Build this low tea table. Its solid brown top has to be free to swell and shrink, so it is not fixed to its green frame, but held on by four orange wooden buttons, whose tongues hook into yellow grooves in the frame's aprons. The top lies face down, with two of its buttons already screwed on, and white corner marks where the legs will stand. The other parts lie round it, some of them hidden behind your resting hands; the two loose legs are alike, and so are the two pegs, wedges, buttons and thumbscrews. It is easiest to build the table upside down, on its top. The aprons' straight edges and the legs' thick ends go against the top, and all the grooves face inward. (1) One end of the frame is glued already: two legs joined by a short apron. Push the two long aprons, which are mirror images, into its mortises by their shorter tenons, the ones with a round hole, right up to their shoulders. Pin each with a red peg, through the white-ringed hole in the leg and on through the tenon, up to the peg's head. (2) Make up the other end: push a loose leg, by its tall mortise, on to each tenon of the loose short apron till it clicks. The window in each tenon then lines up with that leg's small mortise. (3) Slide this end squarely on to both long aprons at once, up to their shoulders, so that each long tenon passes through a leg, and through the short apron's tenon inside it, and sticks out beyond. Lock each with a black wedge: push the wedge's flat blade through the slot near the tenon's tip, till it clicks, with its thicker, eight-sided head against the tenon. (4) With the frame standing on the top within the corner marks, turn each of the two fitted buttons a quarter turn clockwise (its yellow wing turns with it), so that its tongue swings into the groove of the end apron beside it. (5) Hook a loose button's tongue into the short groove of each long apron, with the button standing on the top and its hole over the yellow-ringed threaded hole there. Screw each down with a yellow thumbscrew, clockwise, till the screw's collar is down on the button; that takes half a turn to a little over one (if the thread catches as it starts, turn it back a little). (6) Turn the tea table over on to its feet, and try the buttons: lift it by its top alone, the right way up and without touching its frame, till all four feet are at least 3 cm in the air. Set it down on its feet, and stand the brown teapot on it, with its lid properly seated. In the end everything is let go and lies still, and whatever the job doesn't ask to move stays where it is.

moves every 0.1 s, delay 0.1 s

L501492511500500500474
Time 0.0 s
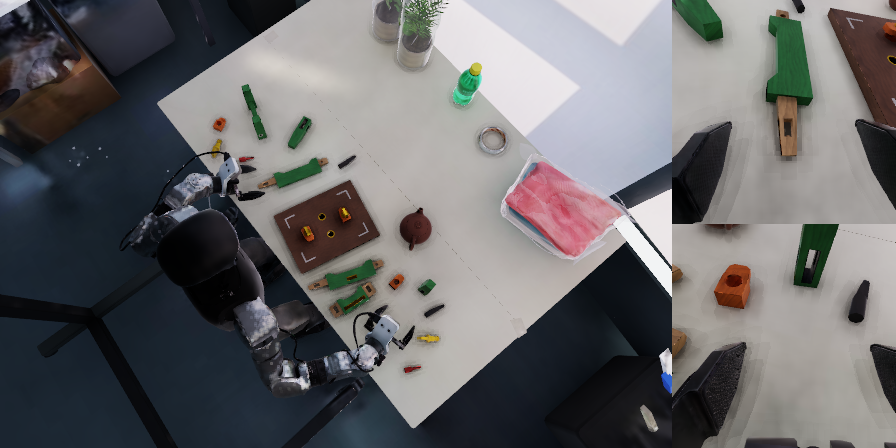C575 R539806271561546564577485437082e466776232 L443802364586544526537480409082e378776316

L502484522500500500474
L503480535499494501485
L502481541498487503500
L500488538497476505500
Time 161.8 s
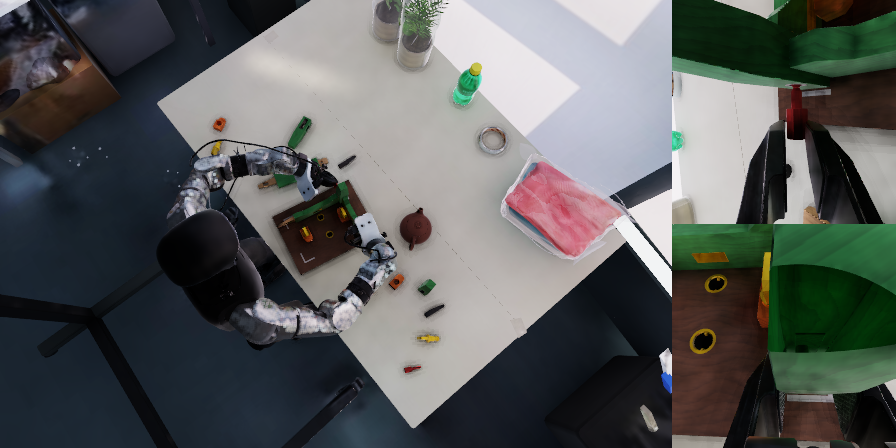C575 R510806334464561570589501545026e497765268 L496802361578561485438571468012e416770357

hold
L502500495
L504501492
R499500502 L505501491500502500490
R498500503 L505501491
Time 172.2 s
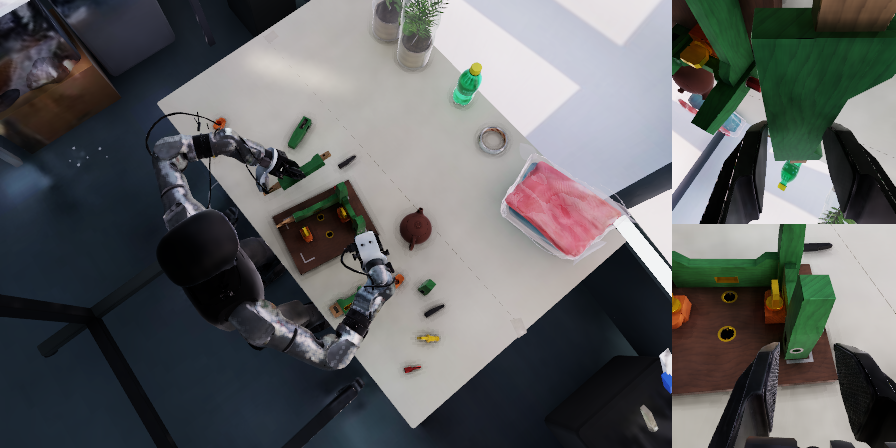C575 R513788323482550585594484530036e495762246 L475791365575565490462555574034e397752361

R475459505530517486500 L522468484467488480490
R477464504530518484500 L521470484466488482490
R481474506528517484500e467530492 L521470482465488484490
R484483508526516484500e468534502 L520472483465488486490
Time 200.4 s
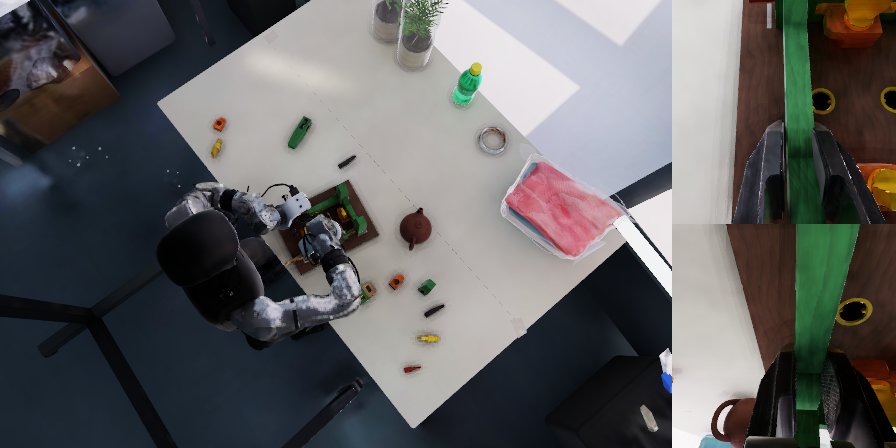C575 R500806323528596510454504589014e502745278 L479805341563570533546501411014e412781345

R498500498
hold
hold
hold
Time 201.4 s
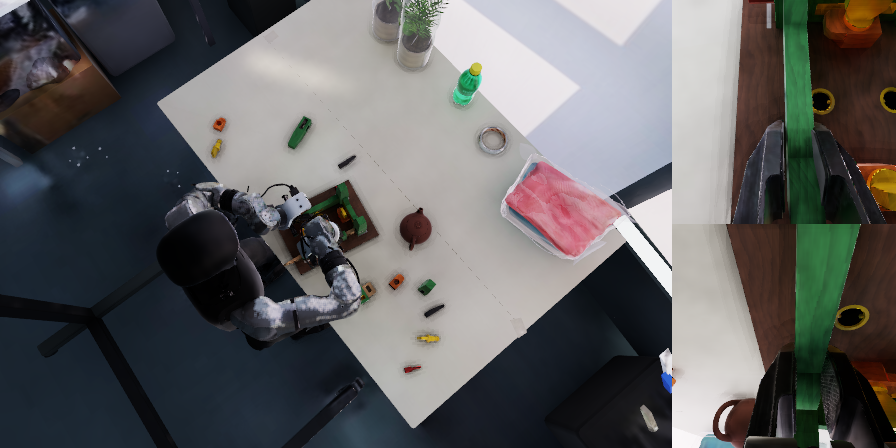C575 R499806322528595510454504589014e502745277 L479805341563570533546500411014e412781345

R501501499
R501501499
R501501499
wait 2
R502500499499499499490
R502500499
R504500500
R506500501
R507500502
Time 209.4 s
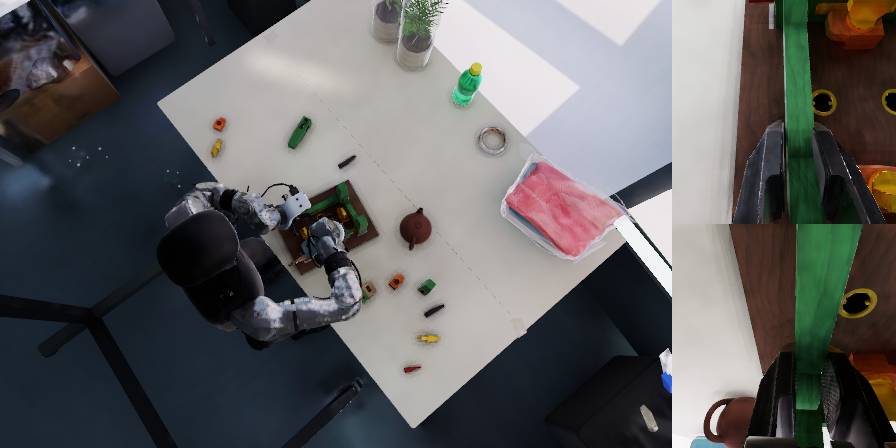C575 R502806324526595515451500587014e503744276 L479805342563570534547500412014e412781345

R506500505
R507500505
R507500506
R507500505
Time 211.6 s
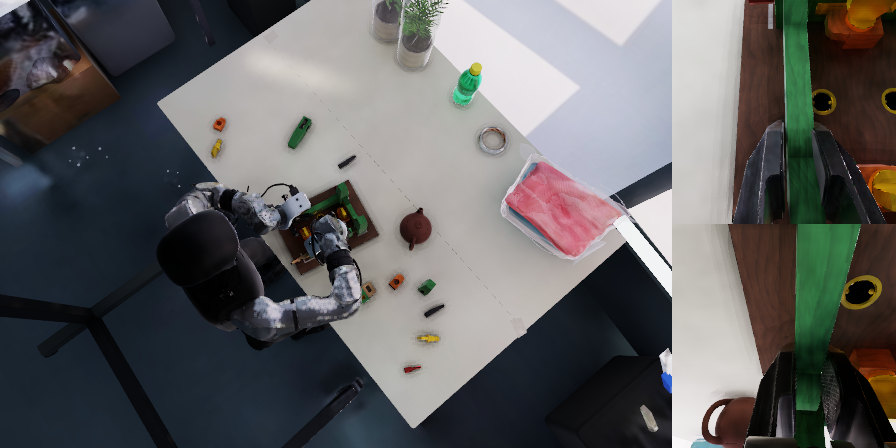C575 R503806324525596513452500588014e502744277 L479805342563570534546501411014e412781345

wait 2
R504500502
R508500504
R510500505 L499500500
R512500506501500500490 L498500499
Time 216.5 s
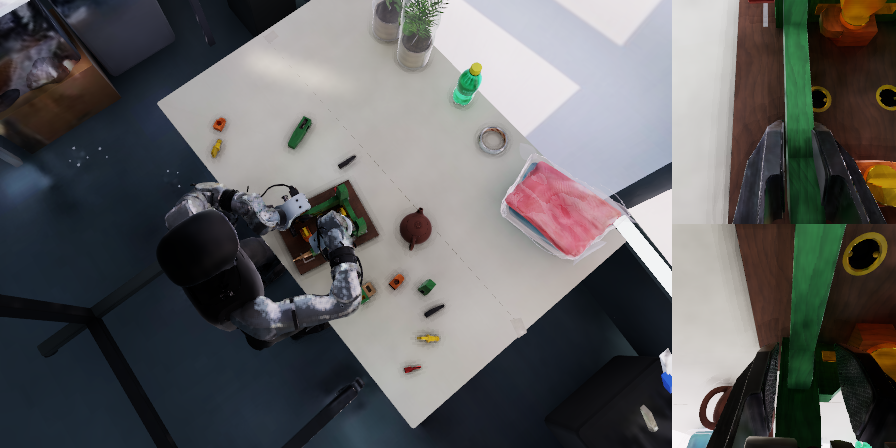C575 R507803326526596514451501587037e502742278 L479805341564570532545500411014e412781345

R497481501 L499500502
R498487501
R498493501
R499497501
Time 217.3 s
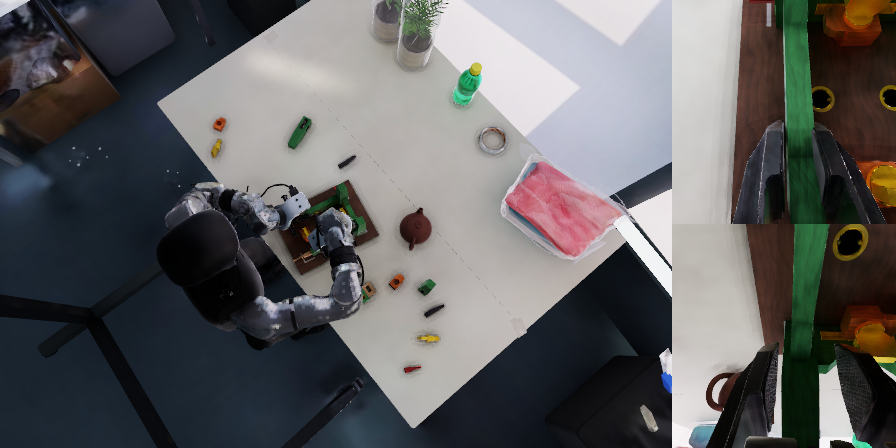C575 R506797326525596514451500587037e503739276 L479805341563570533546500411014e412781345

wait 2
R502499496505503506506
R504498493509506512506
R507496482514510519500
R507495476517511523500
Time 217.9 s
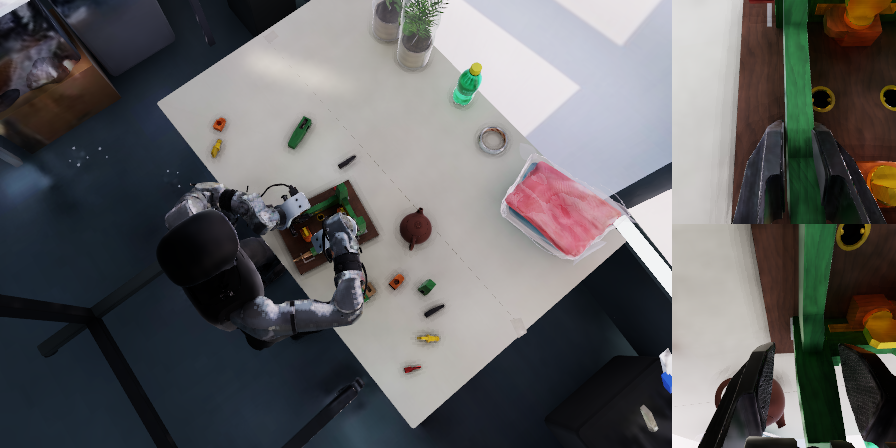C575 R508796324518596519457490590042e503738271 L479805341563570533546500411014e412781345

R511493466520514526500
R511491464521514527500
R514490460521517527500
R515489460521518527500
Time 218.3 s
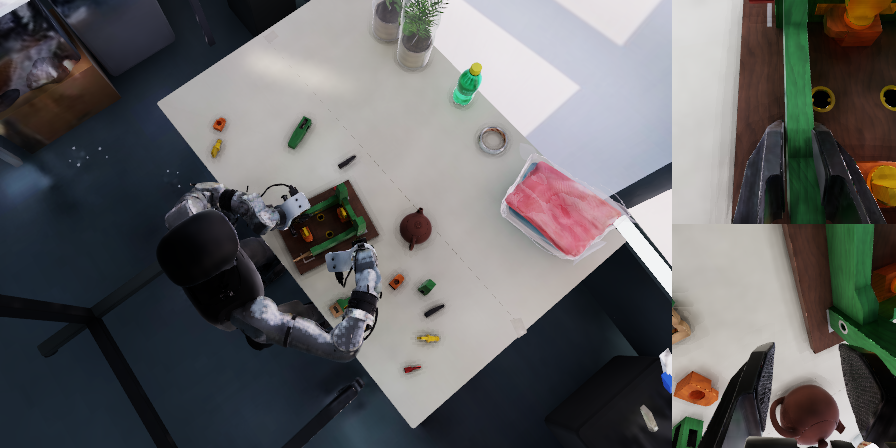C575 R514794311496592539483461590042e502738253 L479805341563570533546500411014e412781345

R516489458520520526500
R518488456519522525500
R519489454518524524500
R519491452517526524500
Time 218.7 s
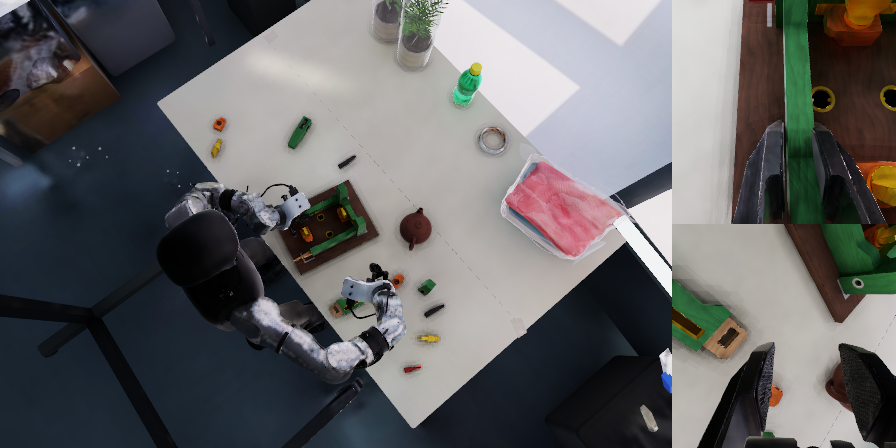C575 R520791295483577561521442579042e498739243 L479805341563570533546500411014e412781345

R520491452517528522500
R520490453516528520500
R522489454514530518500
R523488455514532517500
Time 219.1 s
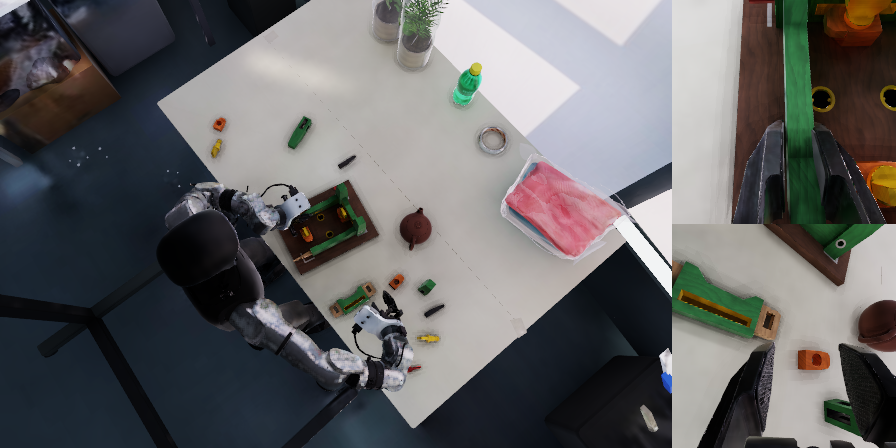C575 R524791279485560578561444556042e496747240 L479805341563570533546500411014e412781345

R522489456512533517500
R519493457511534517500
R516496457508534517500
R514498457507534518500
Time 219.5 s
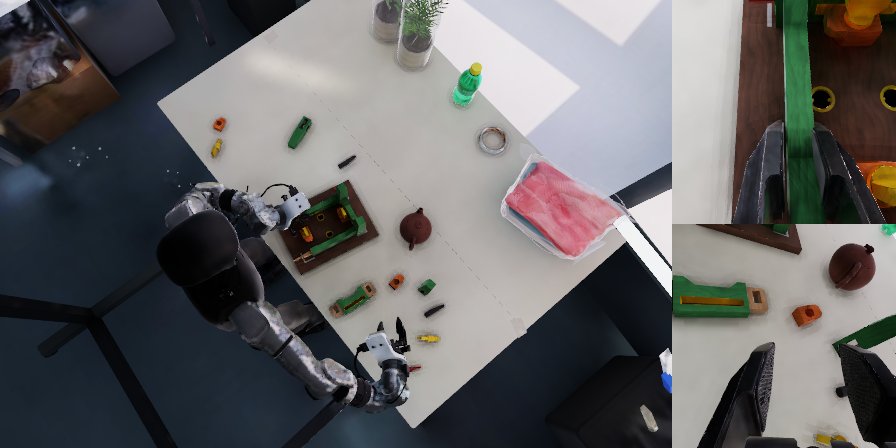C575 R531788265506547588588455518042e491751234 L479805341563570533546500411014e412781345

R511501461506534518500e481486479
R510504462505534518500e481482480
R507504467503533516500
R508503471503533515500
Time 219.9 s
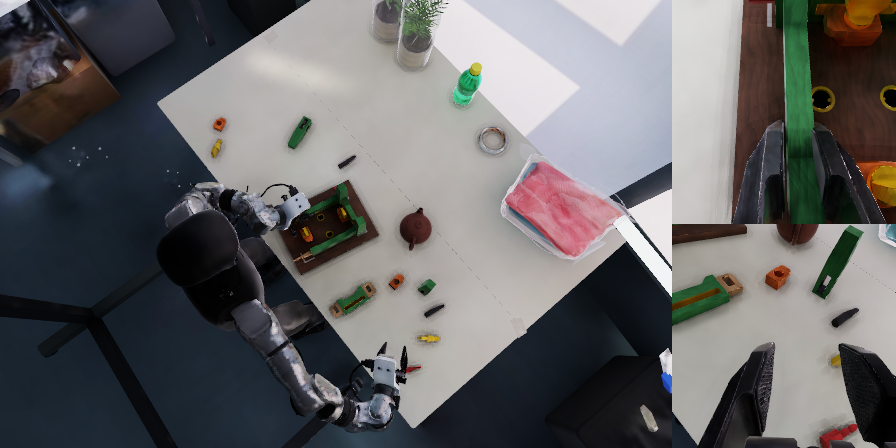C575 R534789251532545583594476477042e485746227 L479805341563570533546500411014e412781345

R504508471502535516500
R501513471501536516500
R496518471499537517500
R497518476499537516500
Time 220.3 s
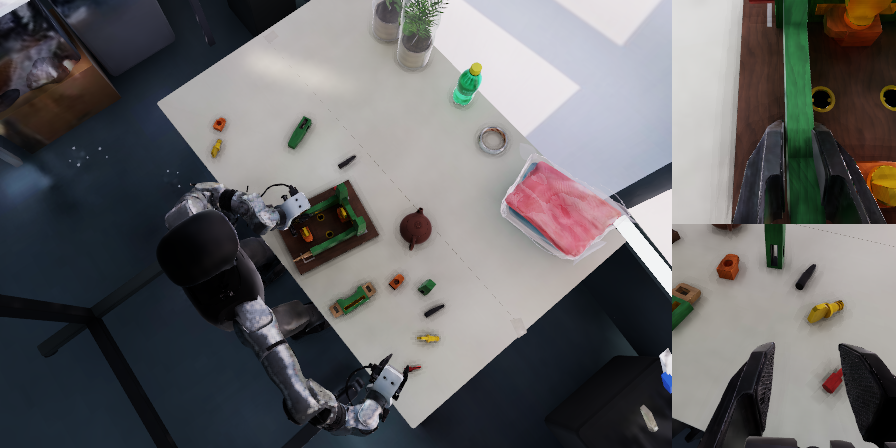C575 R535792241555553565579493439042e483736225 L479805341563570533546500411014e412781345

R503512489500535511500
R508508498501533508500
R511507505500530506500
R508511502498529507500
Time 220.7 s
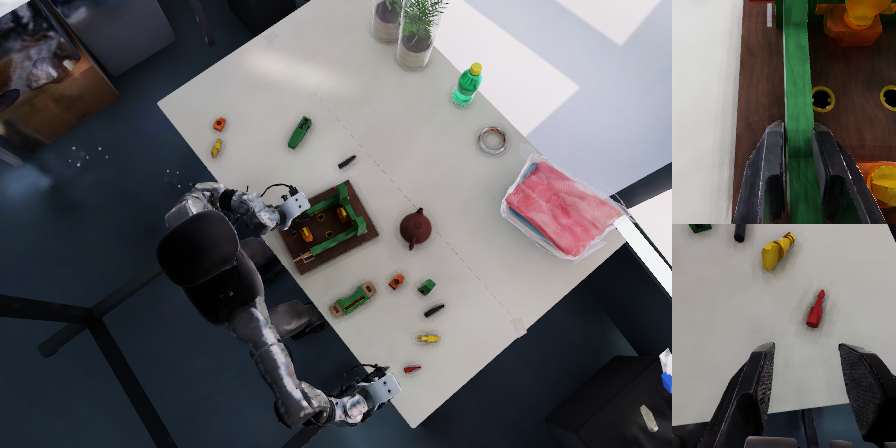C575 R533798234567565536546501411042e480730225 L479805341563570533546500411014e412781345

R508518497496522507500
R507525493495515507500
R497526484493509508500
R485526473492507509500
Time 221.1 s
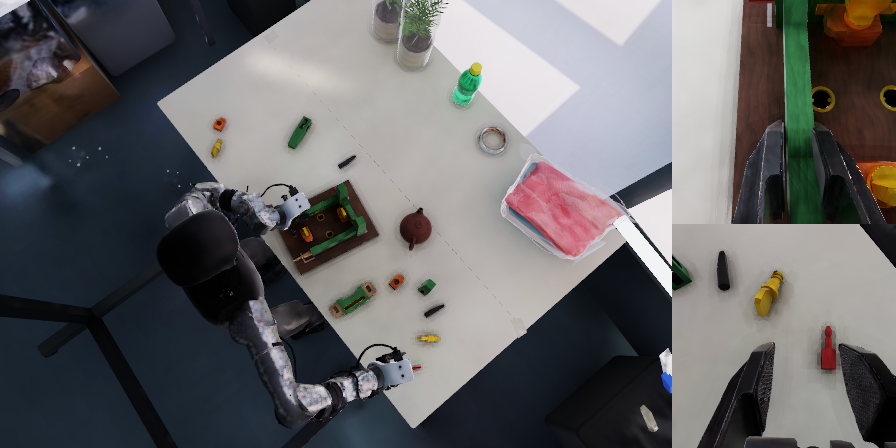C575 R542799241573564523527505404042e480732224 L479805341563570533546500411014e412781345

R484519476493504507500
R492510485496502504500
R493507488496502503500
R493507488496501503500
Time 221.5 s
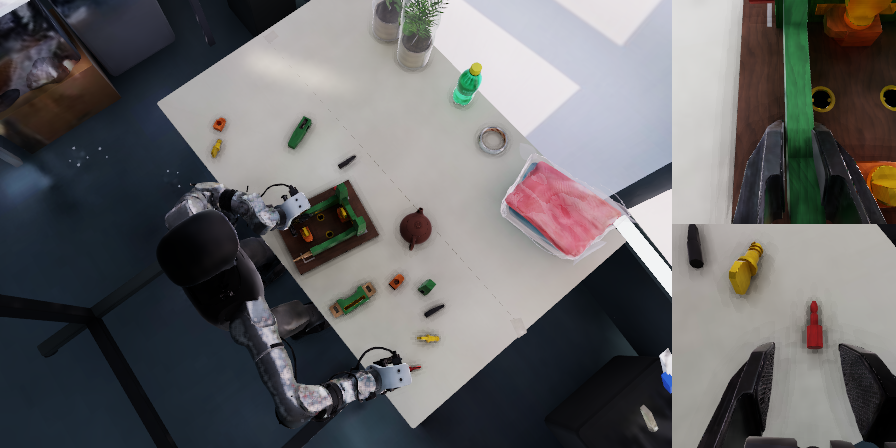C575 R539803237570569518523502403042e480734224 L479805341563570533546500411014e412781345

R496504493
R499501498
R499501498
hold
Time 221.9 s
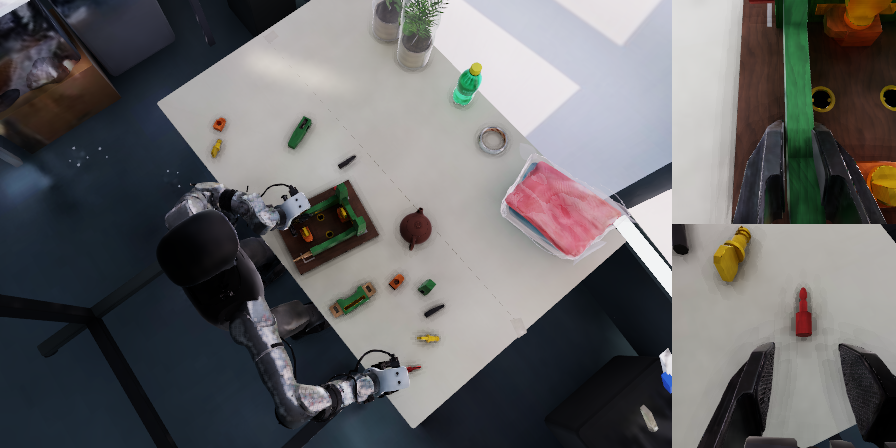C575 R538805235569571516522501402042e480734223 L479805341563570533546500411014e412781345

hold
hold
R505504501
R509508502
R505510500500501500500
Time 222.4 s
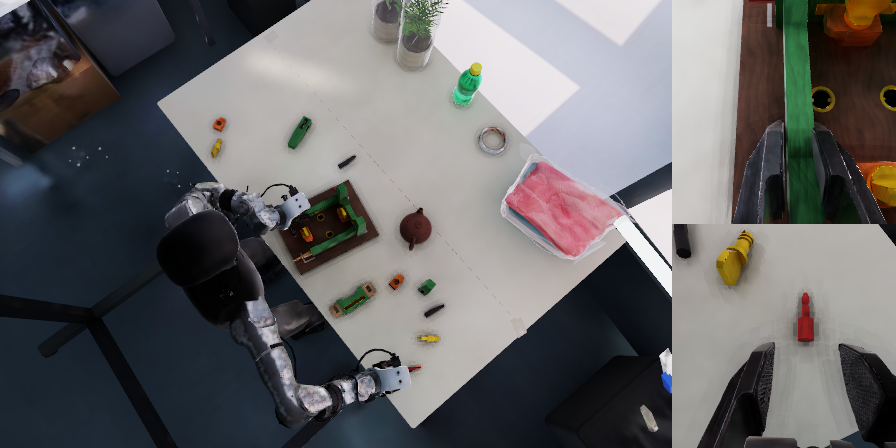C575 R540804236570569517523501403042e480735223 L479805341563570533546500411014e412781345

R500513495498501502500e493518494
R501511497e493518495
R506507500
R508503501
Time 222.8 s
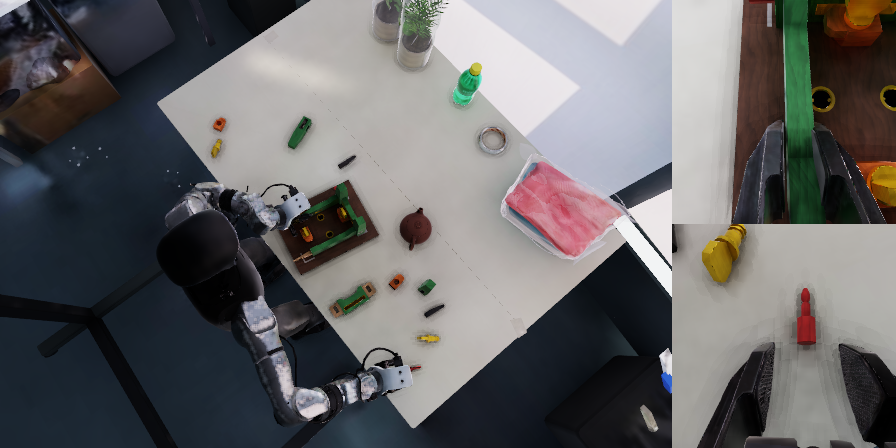C575 R541809236569570516521501402042e478742222 L479805341563570533546500411014e412781345

R506504500
R503507500
R504507501e498514500
R502505501e497511499
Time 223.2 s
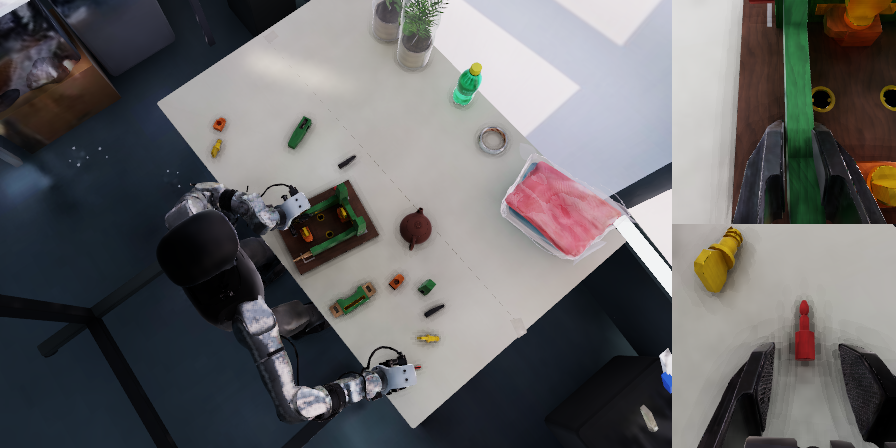C575 R543810236570570516522500402042e479745222 L479805341563570533546500411014e412781345

hold
hold
hold
hold
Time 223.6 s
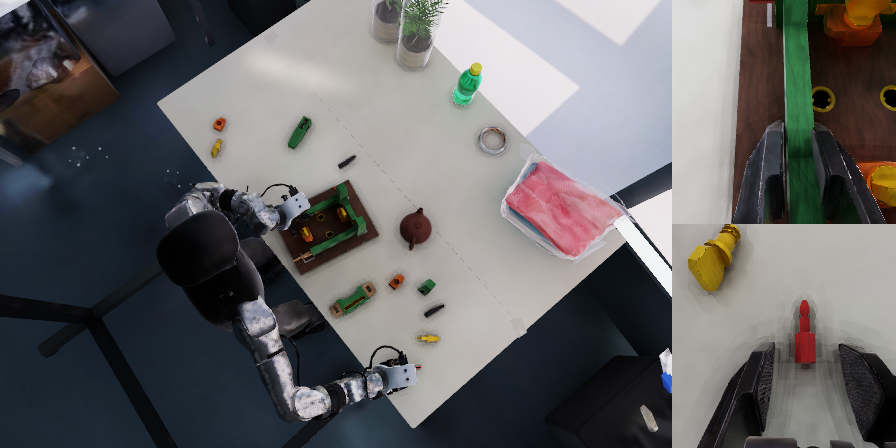C575 R544811236569570515522500402042e478748222 L479805341563570533546500411014e412781345

R499500501500500501460
R500500501500500501460
R500500501500500500473
R500500501500500500489
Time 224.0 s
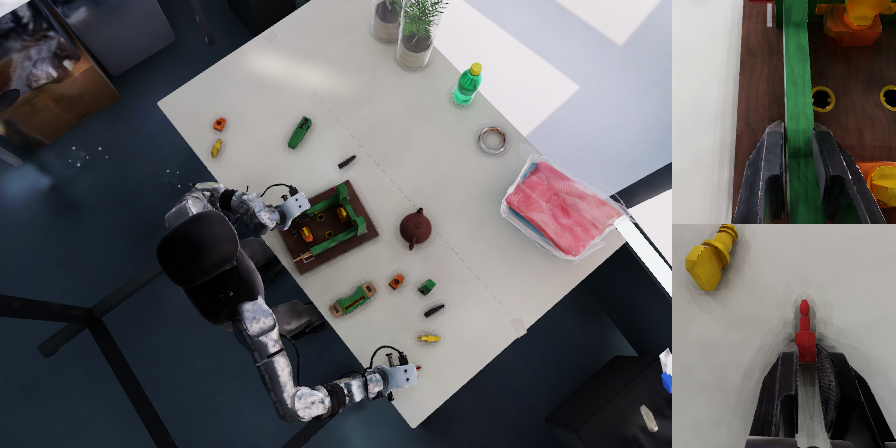C575 R544811236569571515521500402012e478747222 L479805341563570533546500411014e412781345

R500500501500500500489
R500500500500500500489
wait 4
R499487501
R499474501500499500490
R498469514499489494490
R501469530499478487490e492487496
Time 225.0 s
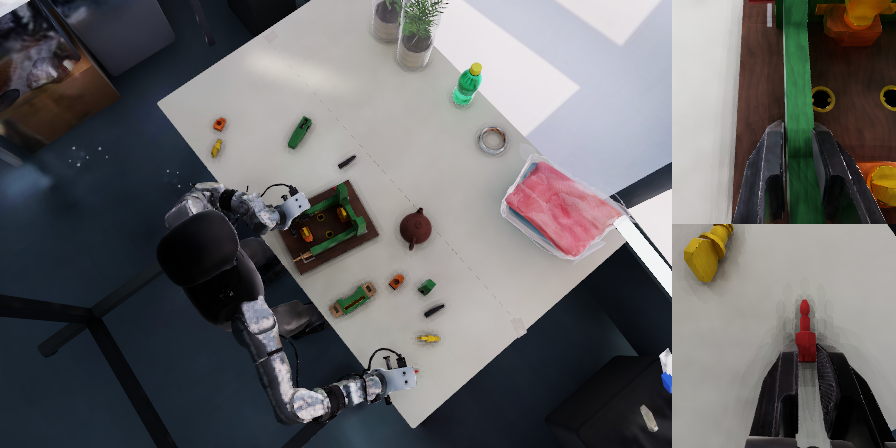C575 R542807234567573513523497403012e477743221 L479805341563570533546500411014e412781345

R498475545498470483490e492498495
R495479552496466481490
R491484559495465482490
R486489559494466482490
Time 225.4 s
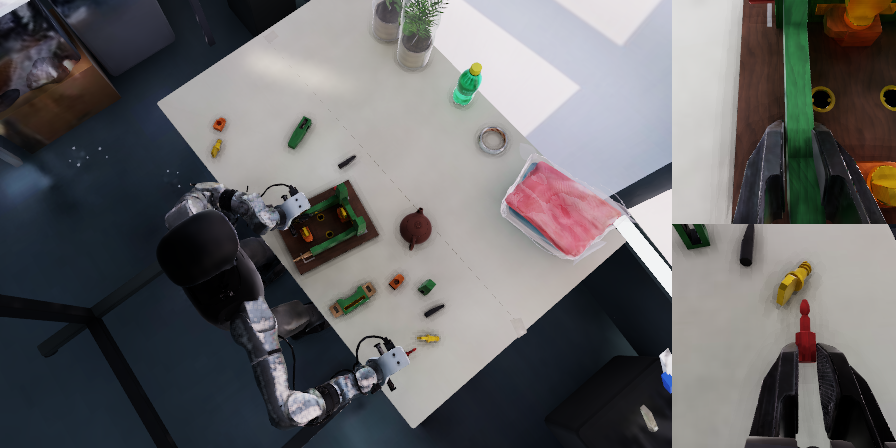C575 R540800248571562534553487416012e476740220 L479805341563570533546500411014e412781345

R482494560493466483490
R481495561493466483490
R480497560492466484490
R478499558492467485490
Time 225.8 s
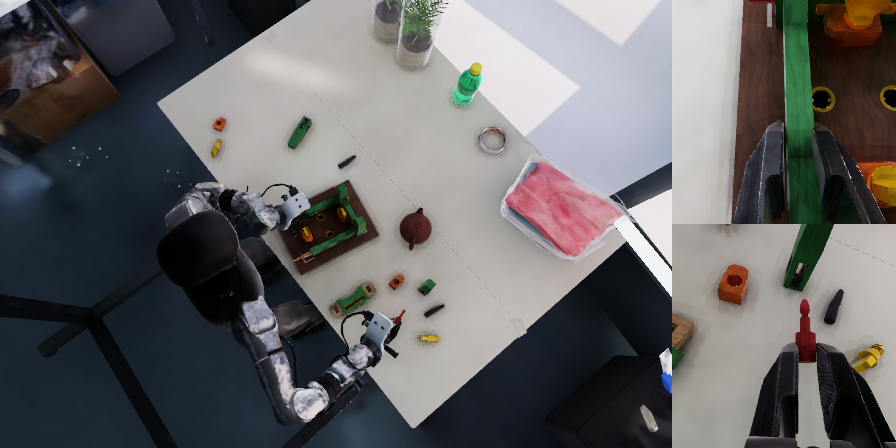C575 R536796270563551559577467445012e478743222 L479805341563570533546500411014e412781345

R477501557491467485490
R476502556491467486490
R477503555491466485490
R477503554491467485490
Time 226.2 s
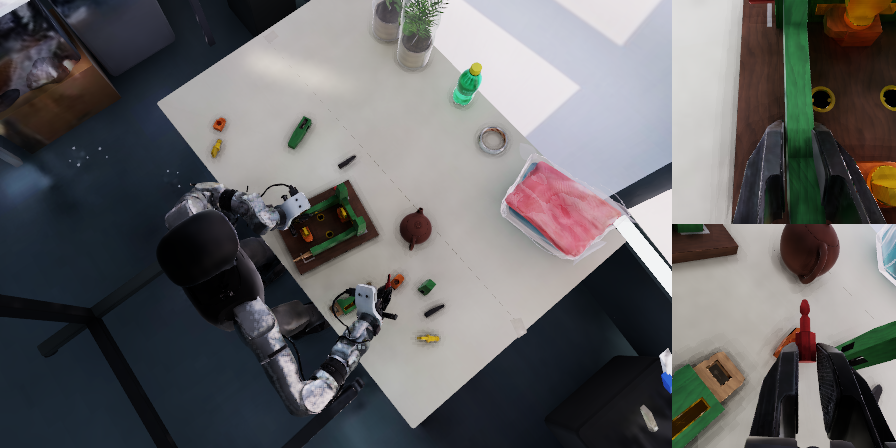C575 R530795291545546577584449481012e483749226 L479805341563570533546500411014e412781345

R480505548491469485490
R482508542491471486490
R484512533492474488490
R486513528493476489490
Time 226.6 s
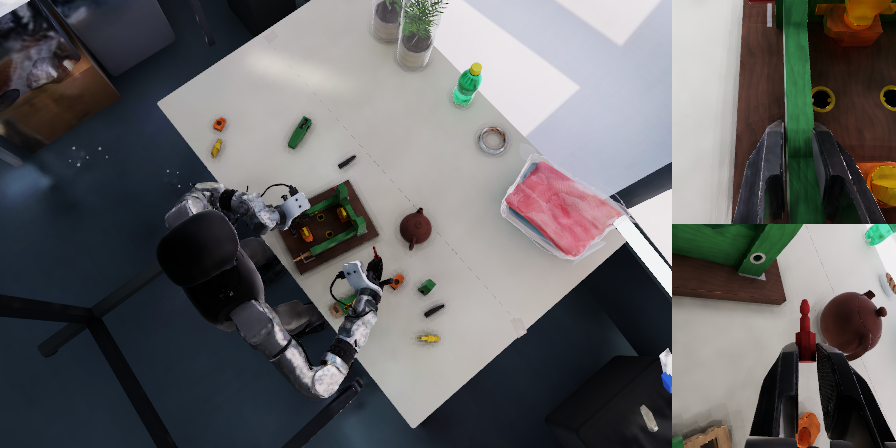C575 R523796309523547585574435516012e489757233 L479805341563570533546500411014e412781345

R488517521496484492490
R490520517498491496490
R493513510500496498490
R498502506
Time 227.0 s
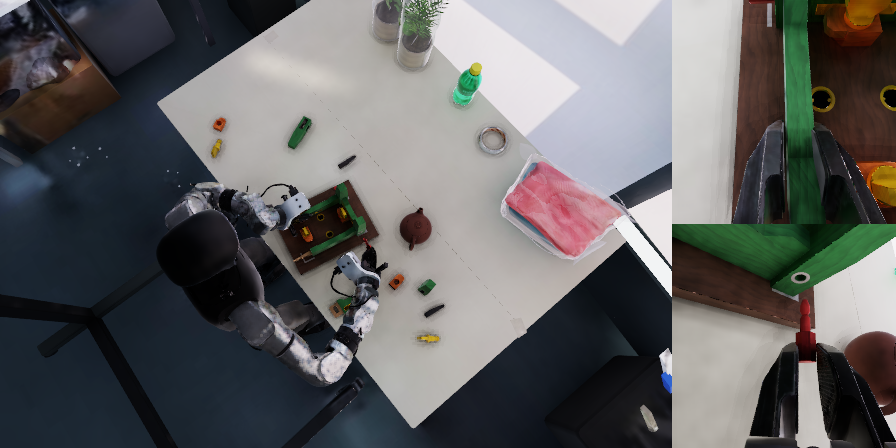C575 R520803315512551585565431532012e491762239 L479805341563570533546500411014e412781345

R499496505
R498495505
R498495505
R498494505
R498495505
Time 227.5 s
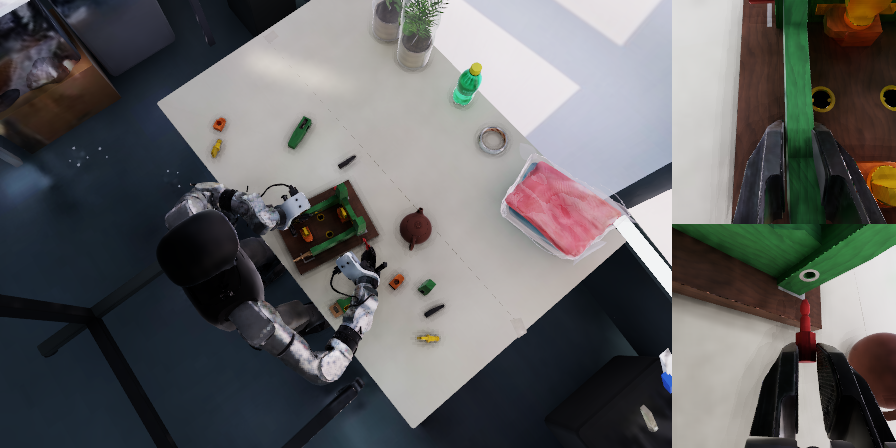C575 R519804316512551585564431532012e491763240 L479805341563570533546500411014e412781345

R499497504
R499498502
hold
hold
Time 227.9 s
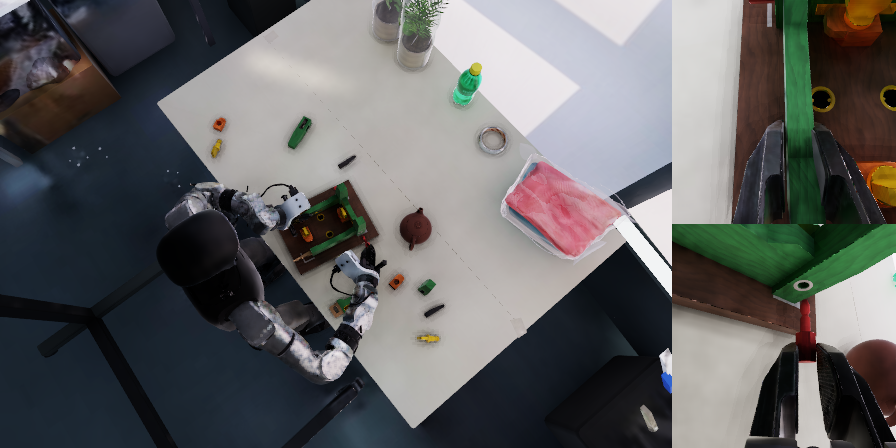C575 R519803317511549586564430532012e491763241 L479805341563570533546500411014e412781345

hold
R498499500
R496498502
R495498502
R496498501499500499490
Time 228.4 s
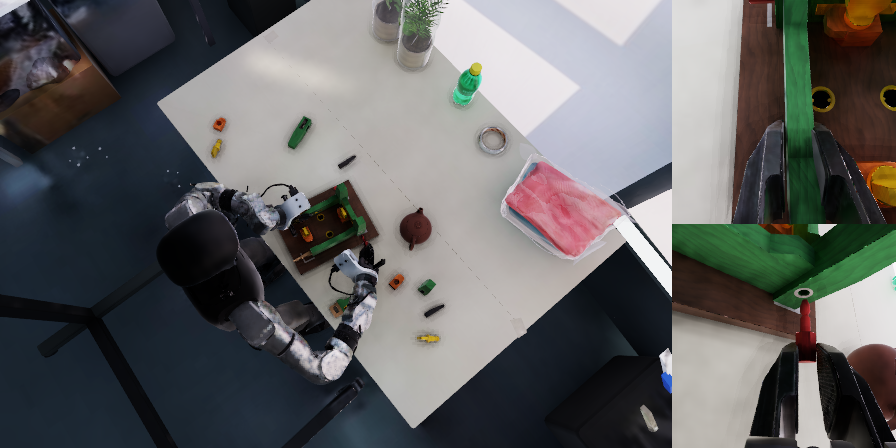C575 R518802317510549587563430532012e491763240 L479805341563570533546500411014e412781345

R498499500
hold
hold
hold
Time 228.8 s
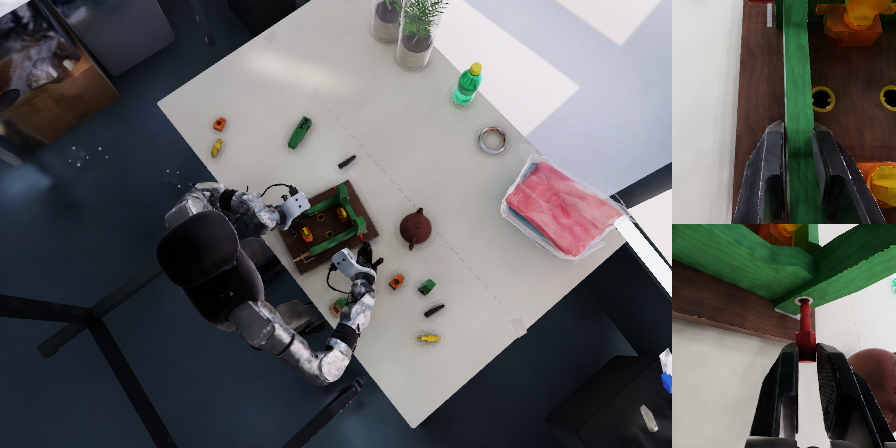C575 R517802318510549587563429533012e491763240 L479805341563570533546500411014e412781345

hold
hold
R500501501
R500502503
R500502504
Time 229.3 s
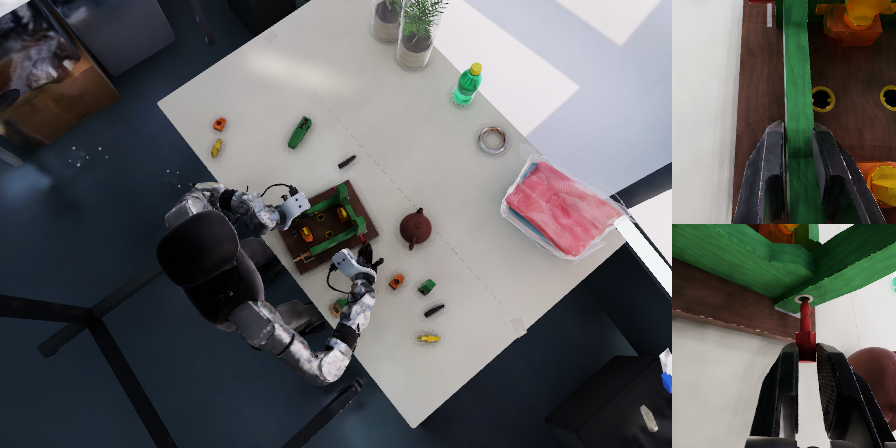C575 R517802318511550586563429533012e491763240 L479805341563570533546500411014e412781345

R500502505
R502503504
R502503504
R501502503
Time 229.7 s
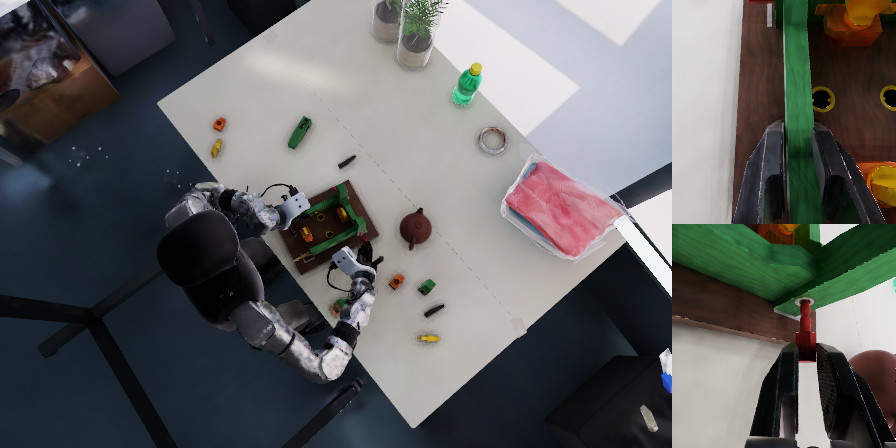C575 R517802319511549586563429533012e491764241 L479805341563570533546500411014e412781345

R501502503
R499500503
R497499504
R496499505
